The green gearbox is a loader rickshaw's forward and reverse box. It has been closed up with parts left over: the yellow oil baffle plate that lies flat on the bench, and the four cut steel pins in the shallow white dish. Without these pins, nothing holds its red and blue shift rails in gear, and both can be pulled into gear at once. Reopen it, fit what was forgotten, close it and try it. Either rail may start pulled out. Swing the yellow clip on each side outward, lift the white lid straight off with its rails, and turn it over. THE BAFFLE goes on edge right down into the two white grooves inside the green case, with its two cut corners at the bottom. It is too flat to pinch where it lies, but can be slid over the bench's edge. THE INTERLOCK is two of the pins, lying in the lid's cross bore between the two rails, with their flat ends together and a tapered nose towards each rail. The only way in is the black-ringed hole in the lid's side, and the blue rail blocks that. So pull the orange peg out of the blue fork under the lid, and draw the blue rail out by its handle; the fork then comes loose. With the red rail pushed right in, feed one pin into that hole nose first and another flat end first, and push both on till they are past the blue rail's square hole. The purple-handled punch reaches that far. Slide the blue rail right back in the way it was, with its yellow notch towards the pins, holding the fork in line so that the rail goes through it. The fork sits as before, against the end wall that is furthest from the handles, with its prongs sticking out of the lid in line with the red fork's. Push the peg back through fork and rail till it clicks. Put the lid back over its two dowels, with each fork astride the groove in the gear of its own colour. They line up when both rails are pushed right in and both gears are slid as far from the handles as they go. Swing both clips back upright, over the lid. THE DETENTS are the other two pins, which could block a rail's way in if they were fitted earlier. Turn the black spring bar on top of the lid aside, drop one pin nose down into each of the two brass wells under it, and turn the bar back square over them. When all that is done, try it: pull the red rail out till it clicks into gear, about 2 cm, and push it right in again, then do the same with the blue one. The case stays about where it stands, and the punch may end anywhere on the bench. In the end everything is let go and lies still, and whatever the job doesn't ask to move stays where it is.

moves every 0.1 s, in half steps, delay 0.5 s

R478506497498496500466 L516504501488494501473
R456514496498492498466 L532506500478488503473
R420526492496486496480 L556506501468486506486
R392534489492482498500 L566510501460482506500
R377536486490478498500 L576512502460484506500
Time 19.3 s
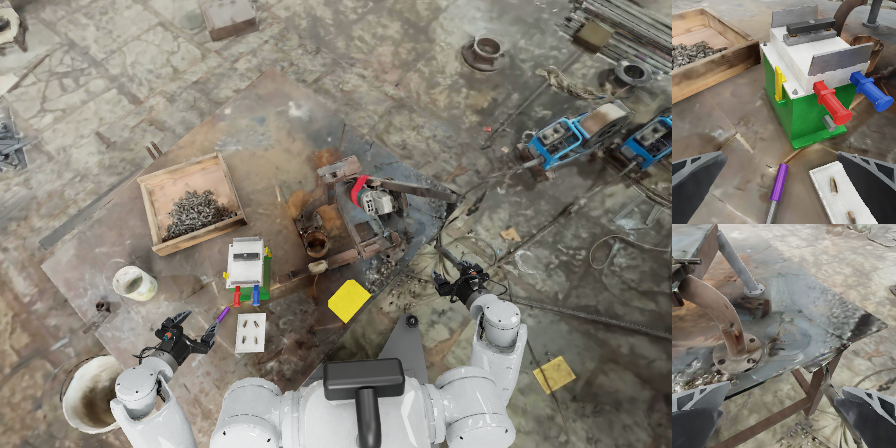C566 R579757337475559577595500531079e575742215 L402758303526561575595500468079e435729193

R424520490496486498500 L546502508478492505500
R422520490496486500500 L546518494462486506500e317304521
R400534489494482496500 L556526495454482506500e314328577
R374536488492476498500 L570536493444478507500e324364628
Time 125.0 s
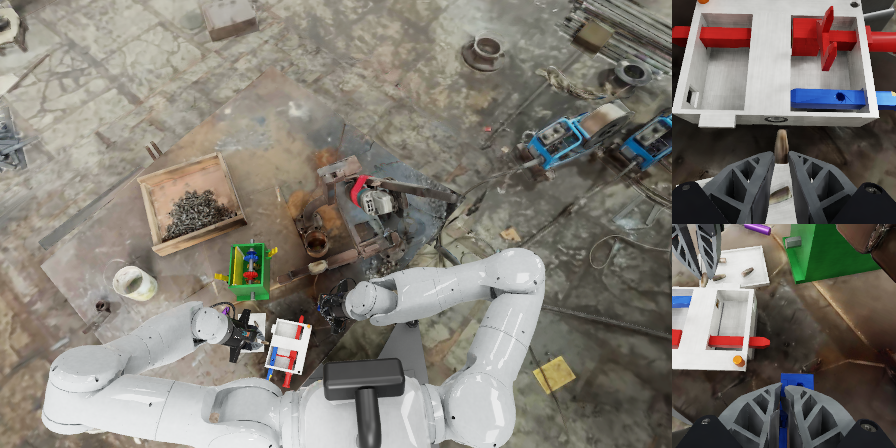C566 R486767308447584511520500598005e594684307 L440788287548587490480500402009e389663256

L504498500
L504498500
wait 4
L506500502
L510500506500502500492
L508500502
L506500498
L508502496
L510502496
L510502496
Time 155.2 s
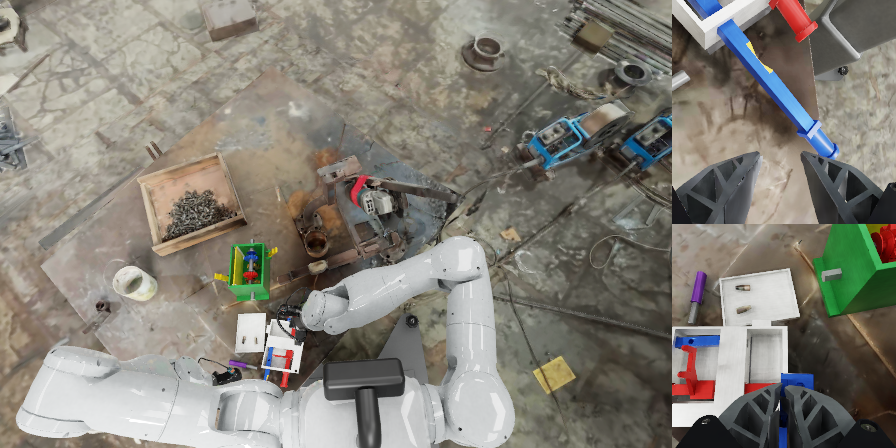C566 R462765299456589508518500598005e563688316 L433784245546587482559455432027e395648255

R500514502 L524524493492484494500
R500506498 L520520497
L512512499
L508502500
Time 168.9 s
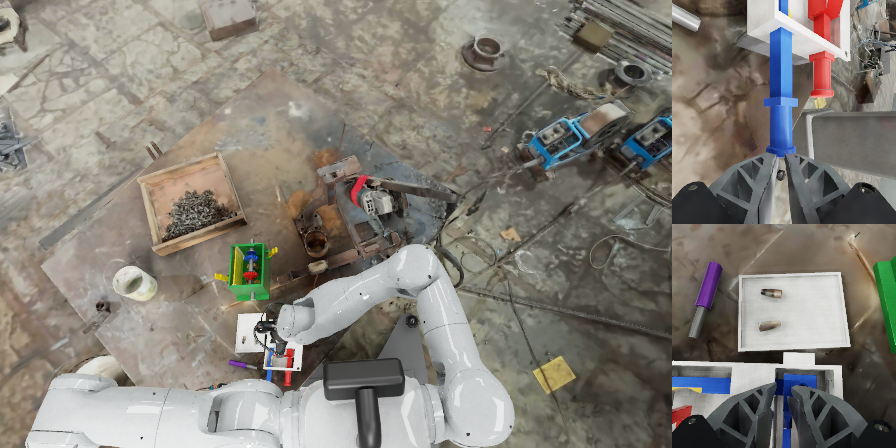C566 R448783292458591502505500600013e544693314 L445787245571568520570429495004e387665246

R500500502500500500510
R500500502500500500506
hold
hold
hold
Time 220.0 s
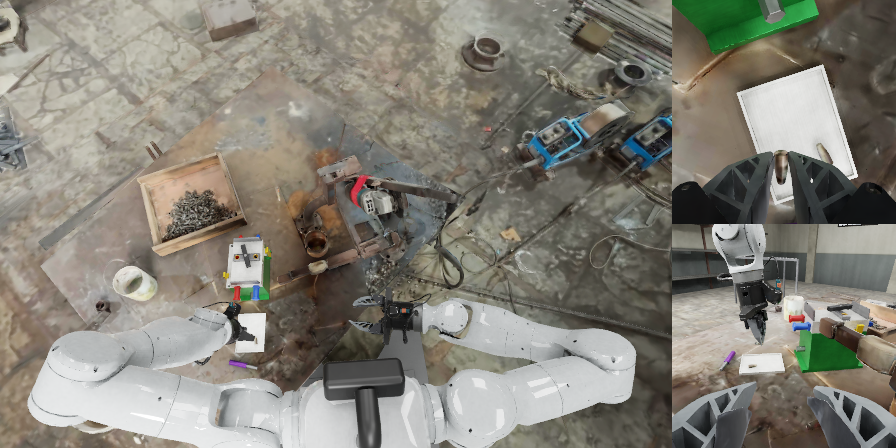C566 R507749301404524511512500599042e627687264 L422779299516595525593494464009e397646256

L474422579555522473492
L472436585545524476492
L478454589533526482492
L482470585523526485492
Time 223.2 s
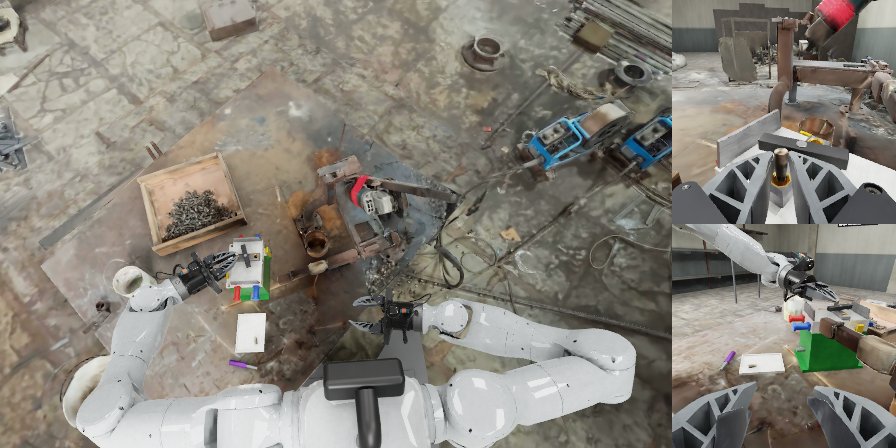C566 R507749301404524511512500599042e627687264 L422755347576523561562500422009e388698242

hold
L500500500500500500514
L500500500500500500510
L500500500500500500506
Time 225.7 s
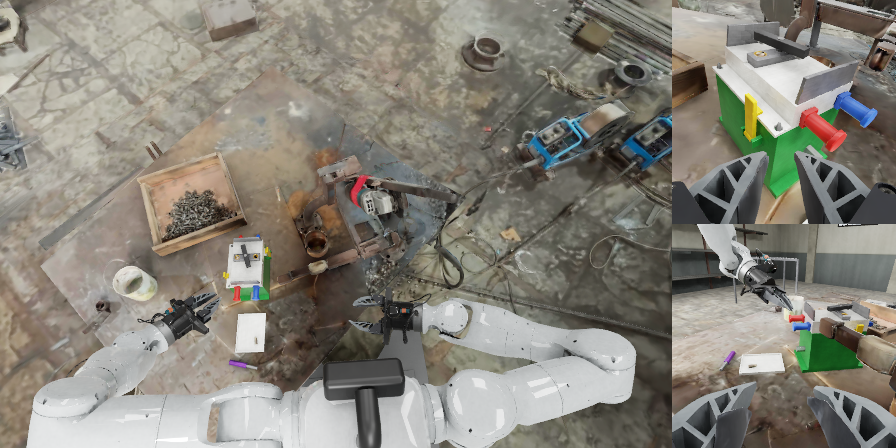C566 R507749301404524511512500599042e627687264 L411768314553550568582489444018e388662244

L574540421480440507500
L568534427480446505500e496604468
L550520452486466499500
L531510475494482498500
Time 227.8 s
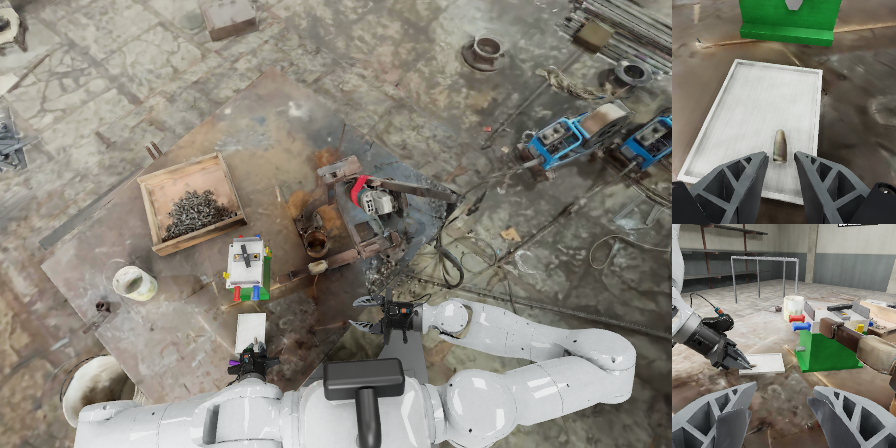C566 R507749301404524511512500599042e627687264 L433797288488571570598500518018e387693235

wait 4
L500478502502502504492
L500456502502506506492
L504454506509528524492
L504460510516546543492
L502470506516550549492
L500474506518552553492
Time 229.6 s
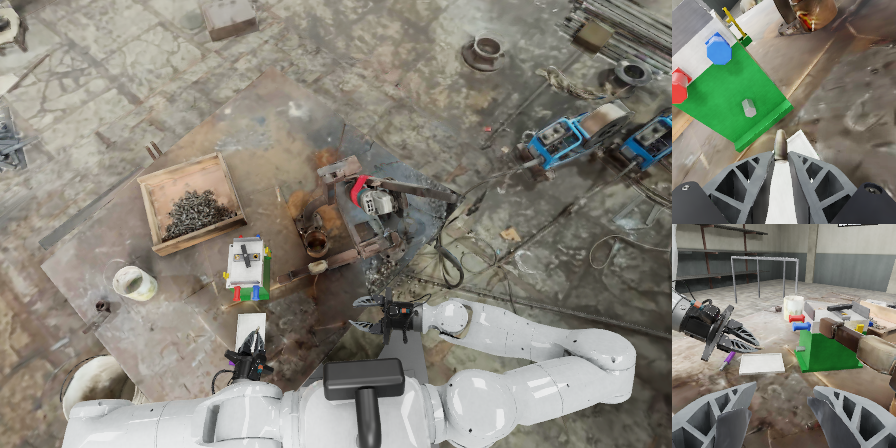C566 R507749301404524511512500599042e627687264 L436779294506546589568563463009e386685237

L500440548520552553492
L505430556520552553492
L507418568519554555492e536390538
L508408576519554555492e550382538
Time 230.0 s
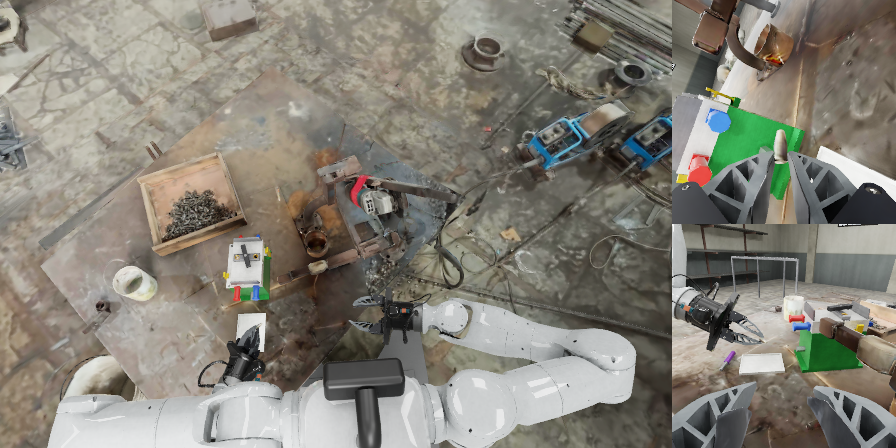C566 R507749301404524511512500599042e627687264 L437772298526540588521587454009e386674239

L512416579519552557492
L510424581519550557492
L506442580519550559492
L500458582521548563492
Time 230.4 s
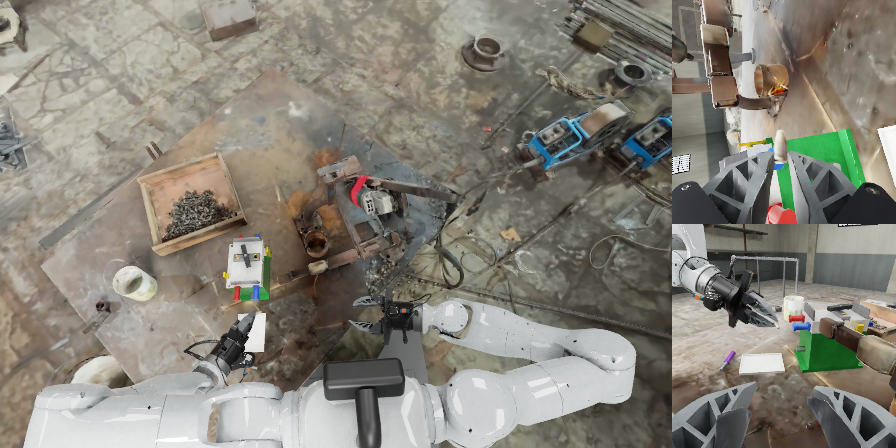C566 R507749301404524511512500599042e627687264 L437759309543543580468589468009e391656244

L496484576519542565492
L495502574519540565492e551470572
L495516566517538561492e556478585
L493524560517536561492
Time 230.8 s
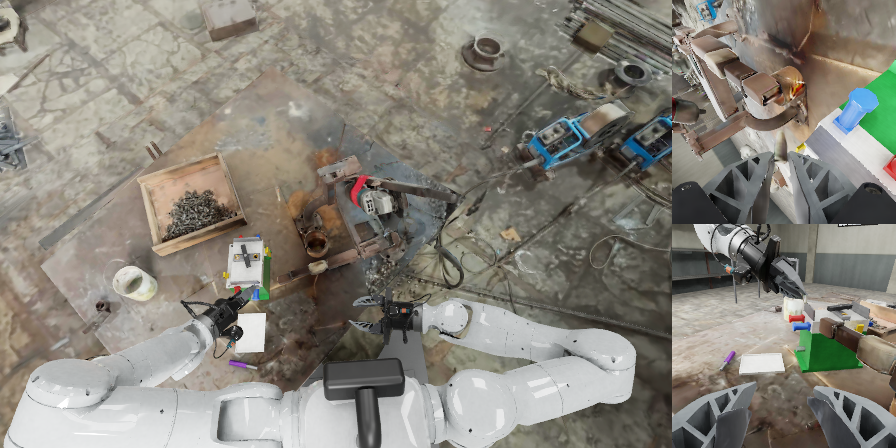C566 R507749301404524511512500599042e627687264 L439746323550552569431572494009e400638250

L496532544512528547492
L501538530506520532492
L499538512503510516492
L502534500
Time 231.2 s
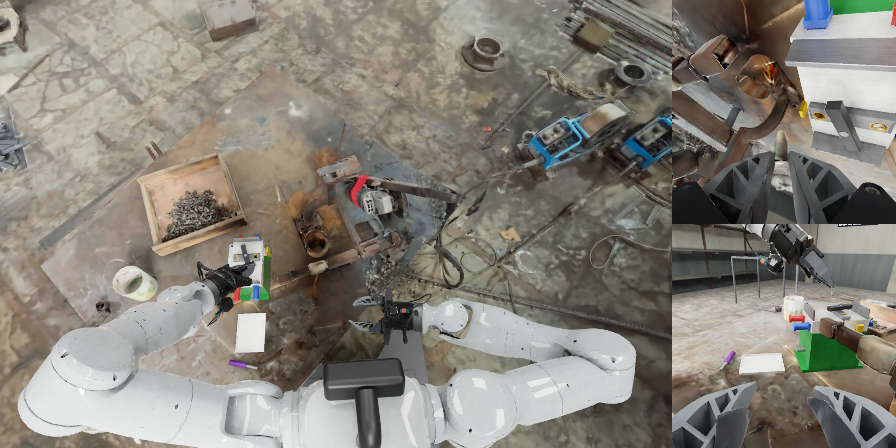C566 R507749301404524511512500599042e627687264 L437743341540566564408526531009e410631262

L500522496
L500508498
hold
hold
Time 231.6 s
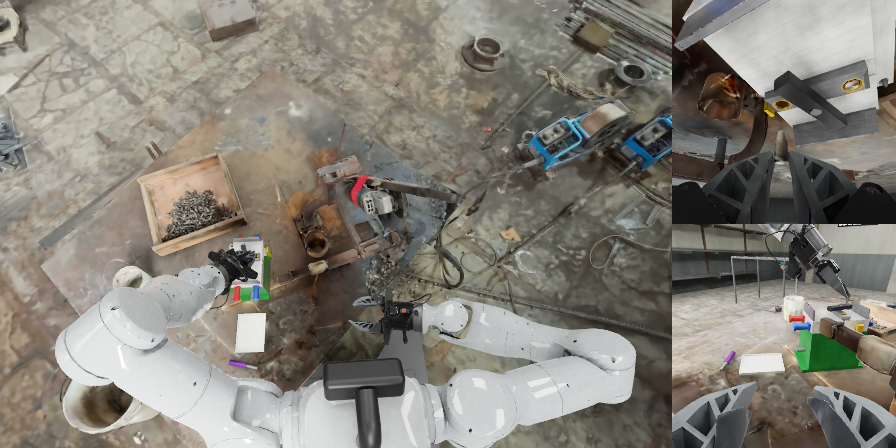C566 R507749301404524511512500599042e627687264 L436749348532570564410501544009e417630273

hold
hold
L502506498
L502508498
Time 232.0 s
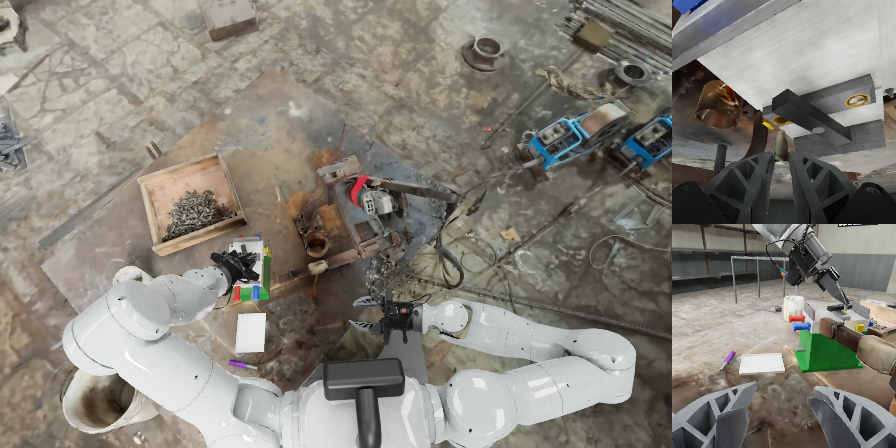C566 R507749301404524511512500599042e627687264 L436752348532570564411500545009e417633276

L500510500
L500506500
L500506500
L500508500
L500510500
L500508500
L500508500
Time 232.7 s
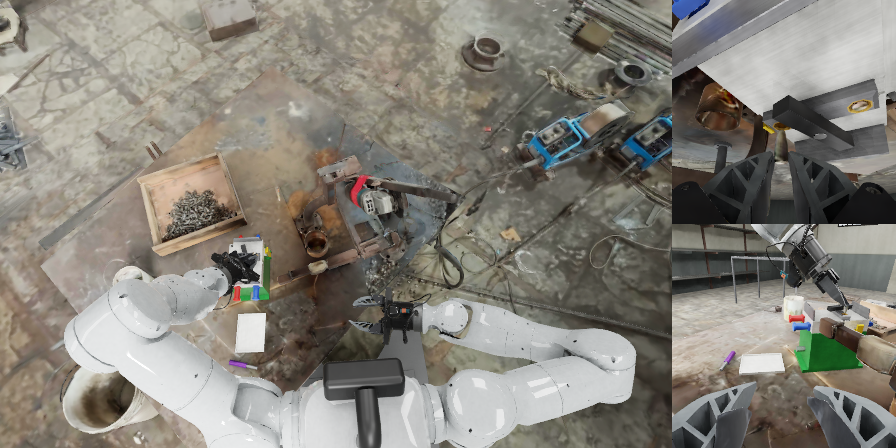C566 R507749301404524511512500599042e627687264 L436753348532571563411500545009e417633277

L500508500
L500508500
L500508500
L500504500
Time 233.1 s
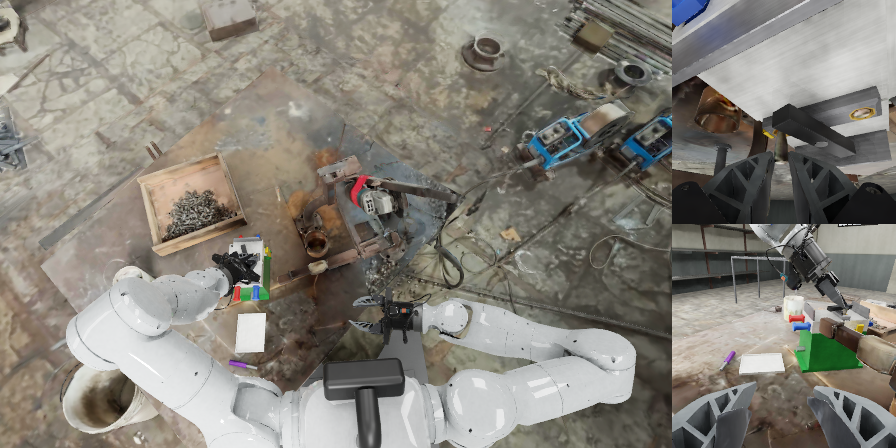C566 R507749301404524511512500599042e627687264 L436755348532571563411500545009e416634278

hold
hold
hold
L500500500500500500514
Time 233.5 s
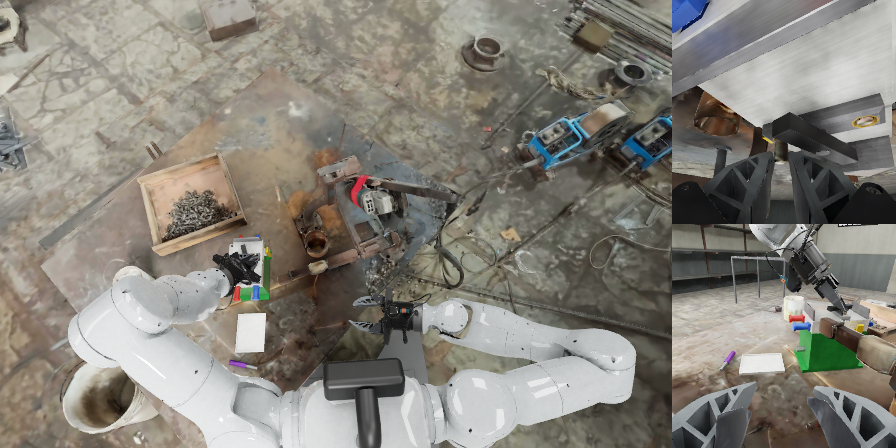C566 R507749301404524511512500599042e627687264 L436756348532571563411500545009e416635279

L500500500500500500509
L500500500500500500505
hold
hold
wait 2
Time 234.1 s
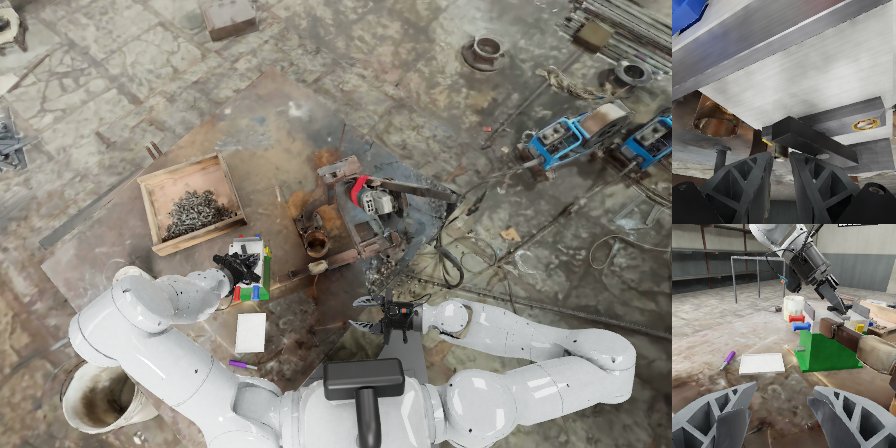C566 R507749301404524511512500599042e627687264 L436756348532571563411500545019e416636279

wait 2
L498482496
L496462492
L489460487482488503488
L479466483466478508488
L481474485453472510500
L479490487445466511500
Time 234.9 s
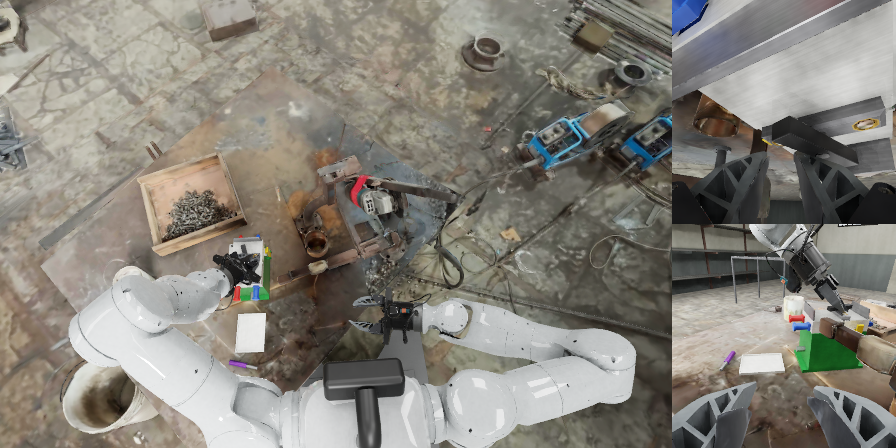C566 R507749301404524511512500599042e627687264 L436755348532571563411500545017e417633277

L478494493445468513500
L476498493445468513500e574502554
L480500495455474512500e561514555
L484502497465480510500
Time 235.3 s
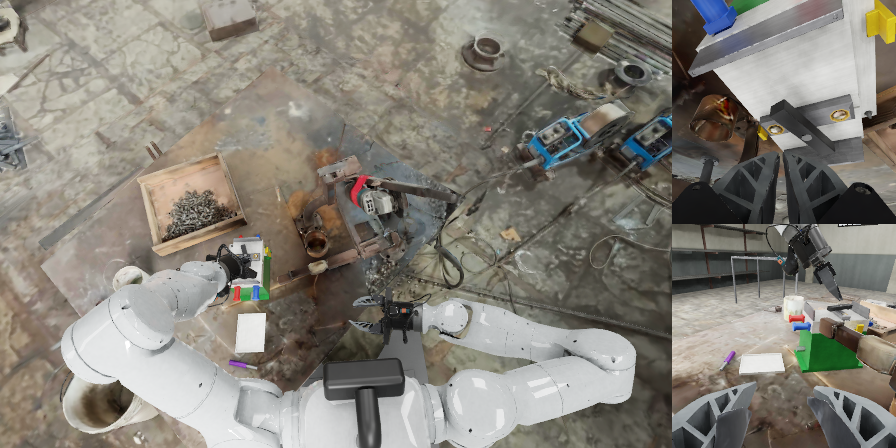C566 R507749301404524511512500599042e627687264 L432750344522583551406504533002e423627274

L488502497476486507500
L492502502486492505500
L496502502494496502500
hold
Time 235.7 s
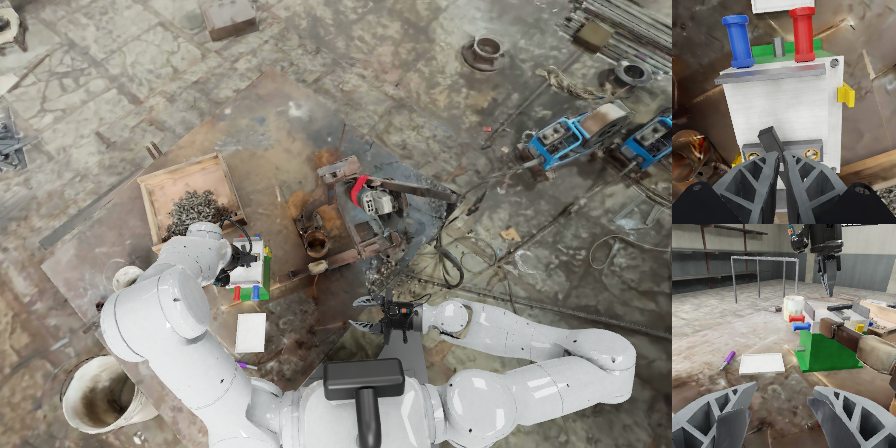C566 R507749301404524511512500599042e627687264 L427750340504599513400504504002e437624280

hold
hold
hold
L502516500
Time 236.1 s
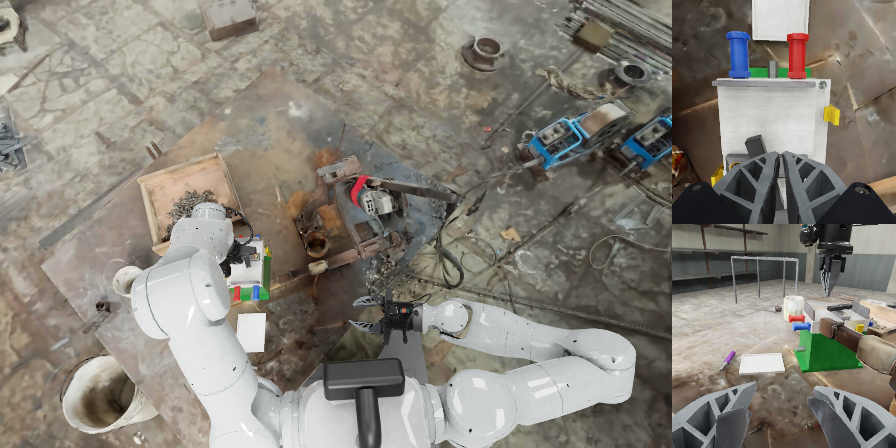C566 R507749301404524511512500599042e627687264 L425750339500600501400500496002e441627286

L504534500
L512538499
L520534499
L530520503
L538508504
L537502514
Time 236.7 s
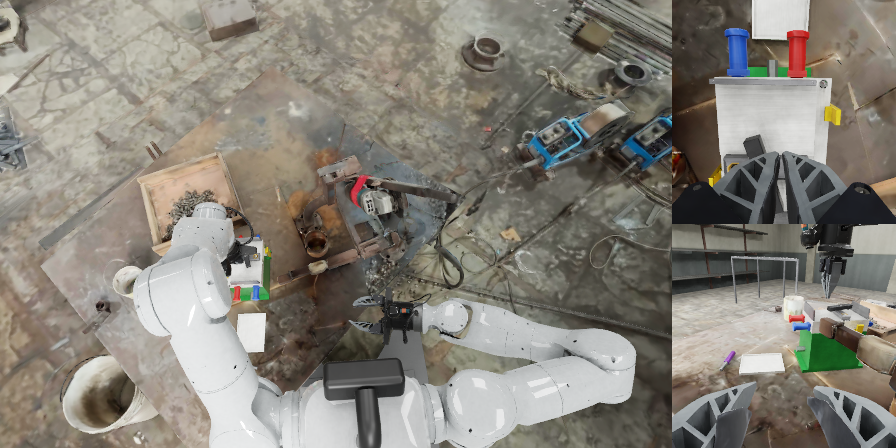C566 R507749301404524511512500599042e627687264 L425752339500600500400500496002e441628287

L533502522
L523500525
L515500525
L509500516
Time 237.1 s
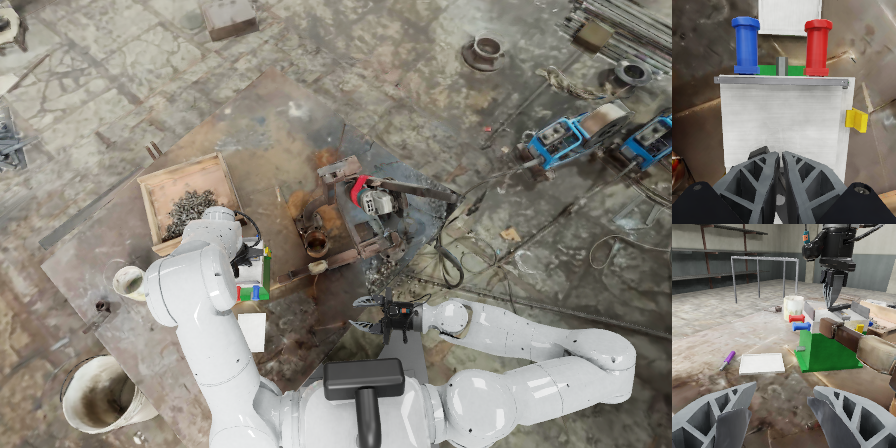C566 R507749301404524511512500599042e627687264 L430757341500600501400500496001e444631291

L504500508
L502500494
L501498484
L501498480
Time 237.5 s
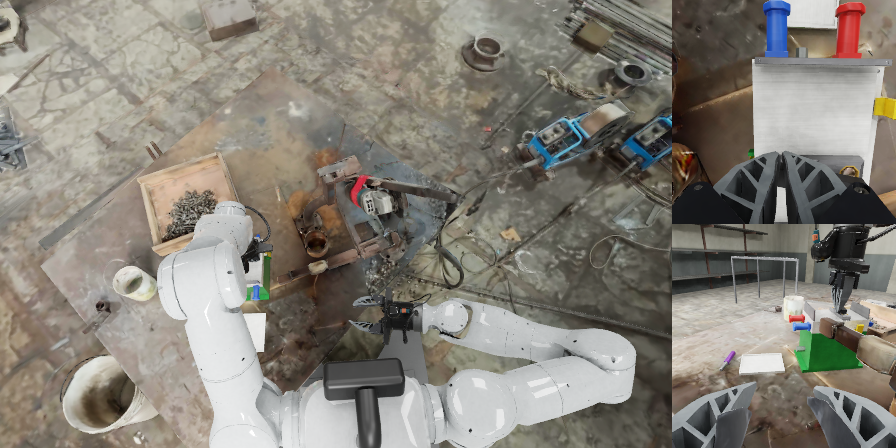C566 R507749301404524511512500599042e627687264 L435758344500600500400500496001e446632293

L499498484
L498498490
L498498496
hold
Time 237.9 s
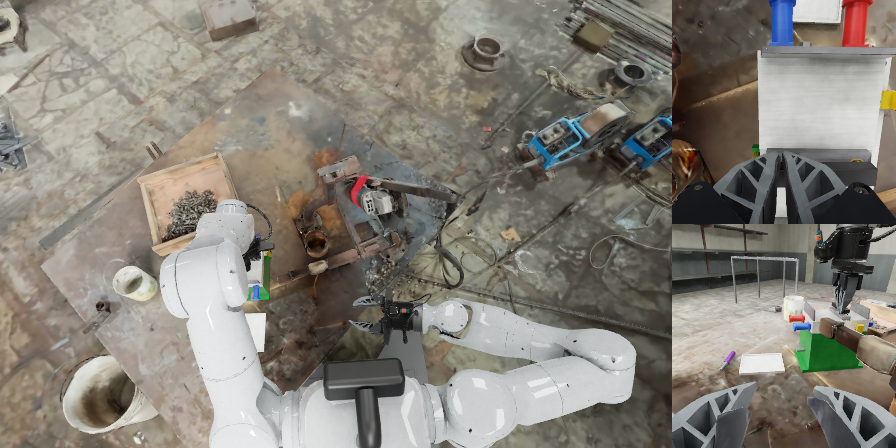C566 R507749301404524511512500599042e627687264 L436758344501600500400501496001e447632293

hold
L494480494
L493458486
L480456467504502496529
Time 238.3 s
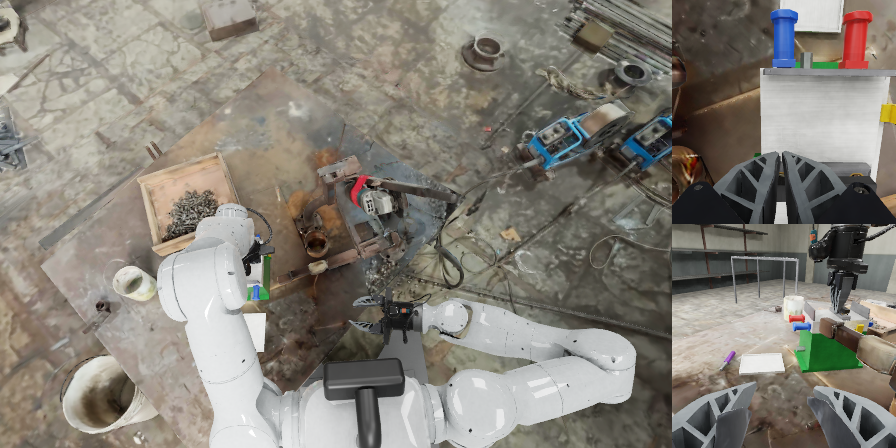C566 R507749301404524511512500599042e627687264 L436758342501600500400501496001e447630291

L466464448508500490529
L450484424511496484516
L440496411513496481500
L450512418511496480500
L461518436511496484500
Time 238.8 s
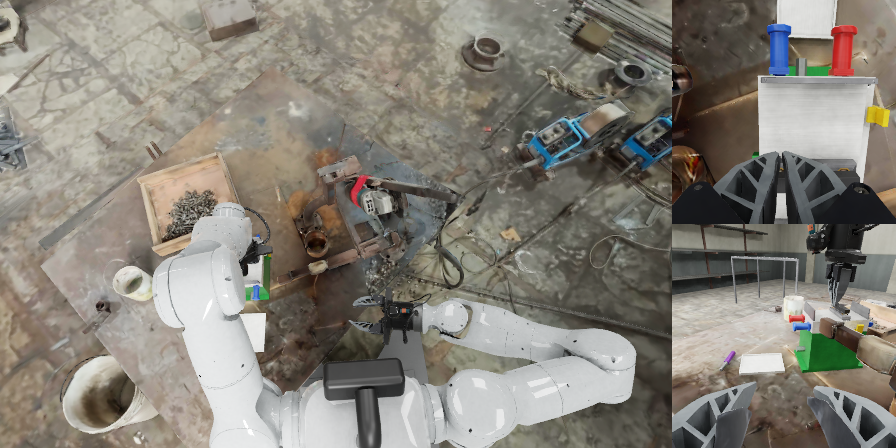C566 R507749301404524511512500599042e627687264 L434753340500600501400501497007e445627288

L484538465504496490500
L501556488500496494500
L508550496
L506534500
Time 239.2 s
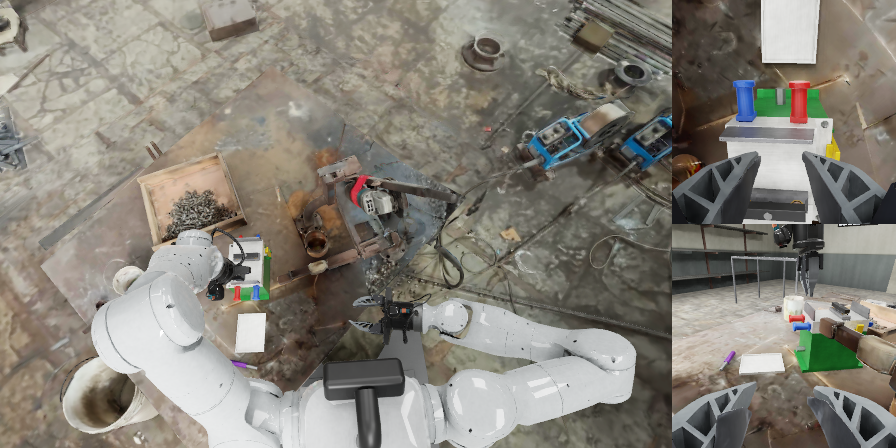C566 R507749301404524511512500599042e627687264 L423750323512599510401513498030e432622275

L504516504
L502504502
hold
hold
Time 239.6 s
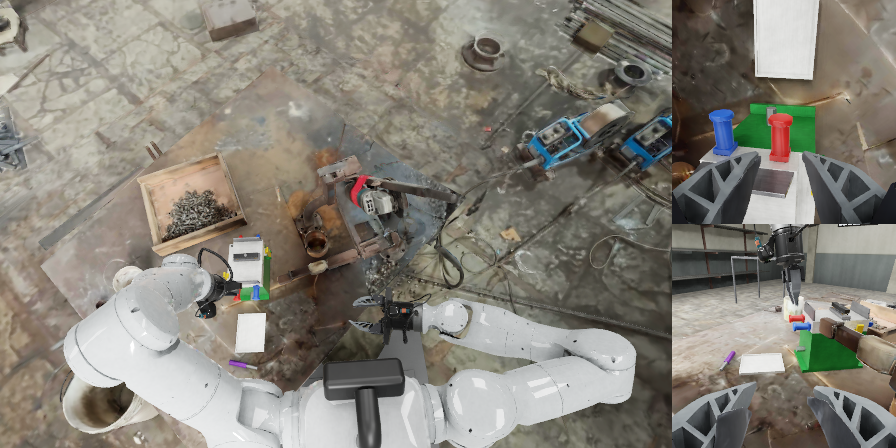C566 R507749301404524511512500599042e627687264 L421758319517598513402517496030e424625272

L502510502
L504520504
L506530504
L506532504
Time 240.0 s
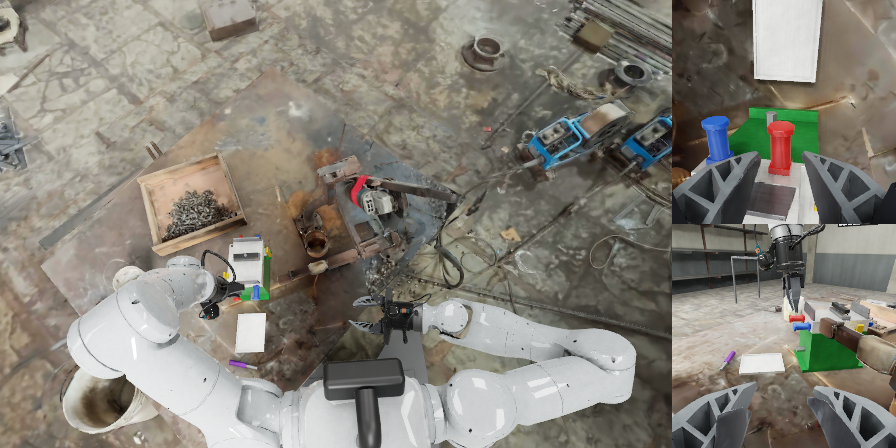C566 R507749301404524511512500599042e627687264 L421761319517598512402518496030e422628275

L506524502
L504518502500498500500
L502510502
L502504500
L500500502500500500470
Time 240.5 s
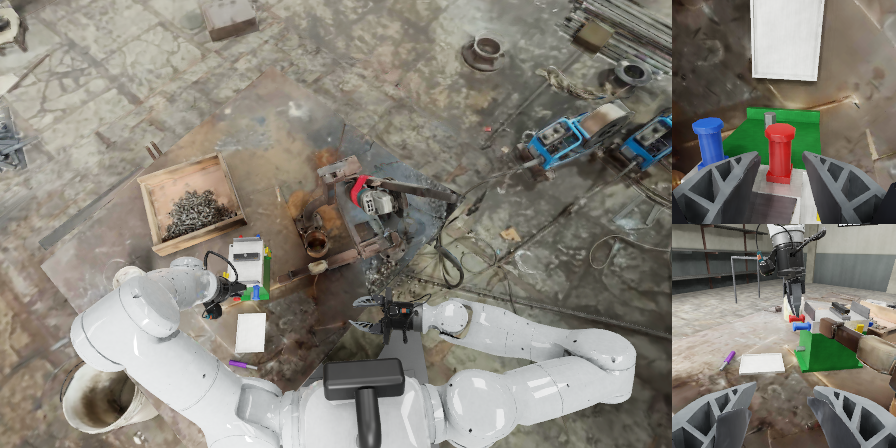C566 R507749301404524511512500599042e627687264 L422766320517598513402518496030e421630278

L500500500500500500470
L500500500500500500484
L500502500500500500484
L500502500500500500484
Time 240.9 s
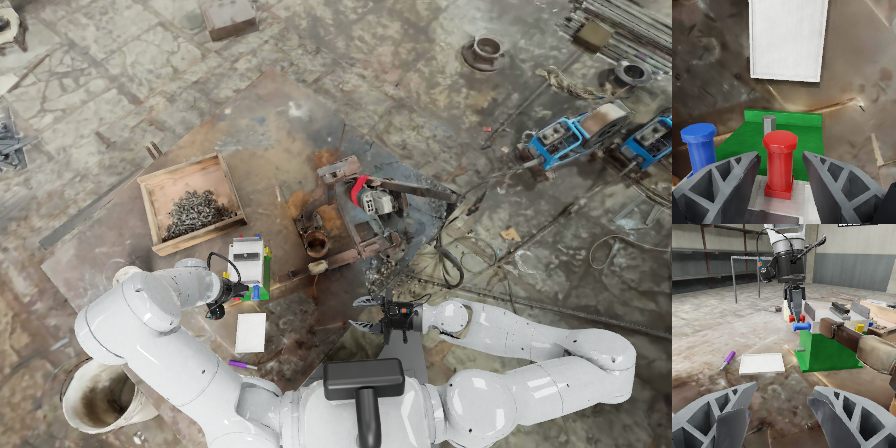C566 R507749301404524511512500599042e627687264 L423768320517598513402517496030e421632279

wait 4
L500500496
L500500494
L500500490
L501500488
L501500488
L501502486
L501502486
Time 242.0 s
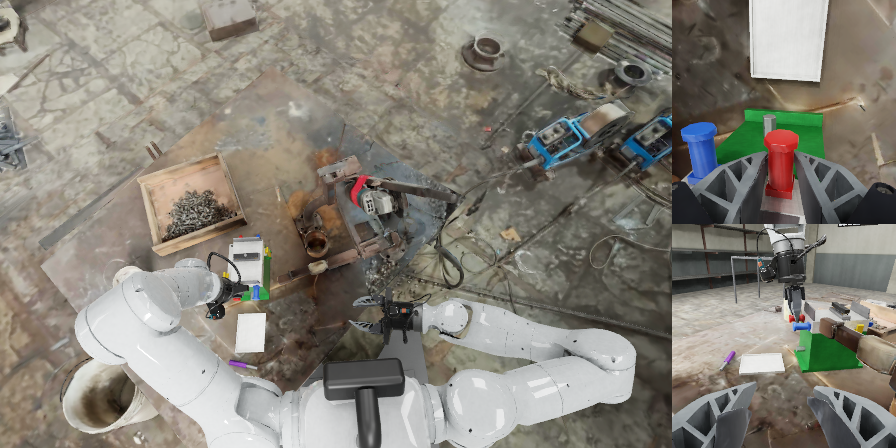C566 R507749301404524511512500599042e627687264 L423768320517598513402517496017e421632279

L503502484
L503502482
L501502484
L501502484
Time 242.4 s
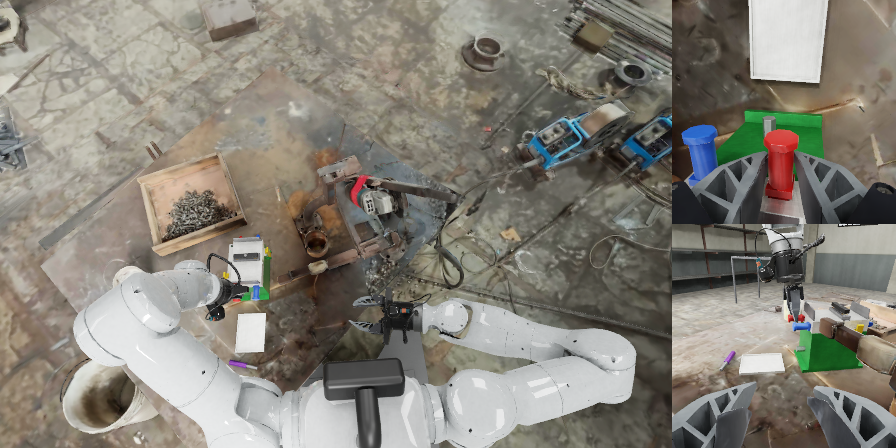C566 R507749301404524511512500599042e627687264 L423768320517598514402517496017e421632279

L503502484
L503502482
L501502484
L501500486
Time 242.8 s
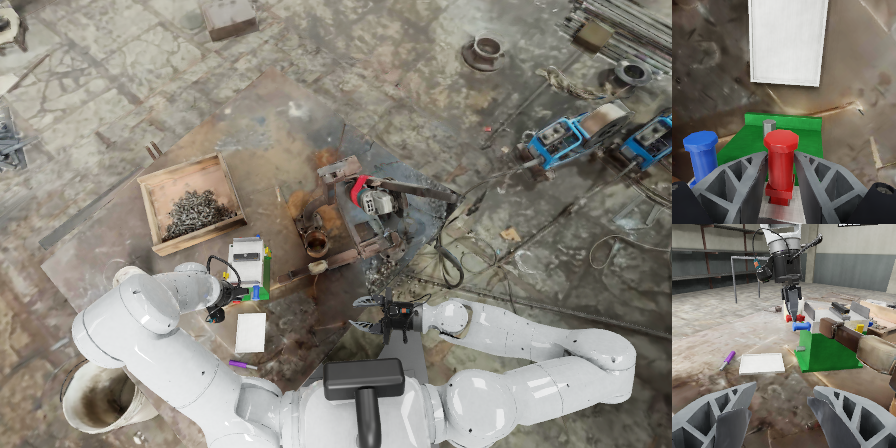C566 R507749301404524511512500599042e627687264 L423768318517598514402517496017e421631278

L502500490
L502502492
L502502494
L502500494
